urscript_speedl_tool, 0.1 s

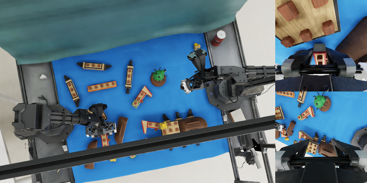R 226 1125 263, -34 94 -1, 86 31 39, 66. L -184 1376 59, 6 96 -26, 99 -2 16, 31. Camera 1399, 0 98 21, 100 0 0

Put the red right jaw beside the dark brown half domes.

speedl(in_tool([0.000, -0.001, -0.005, 0.00, 0.01, 0.03]), a=5) # right
rq_move(4) # right
speedl(in_tool([0.001, 0.002, 0.019, 0.00, 0.00, 0.00]), a=5) # left
rq_move(255) # left
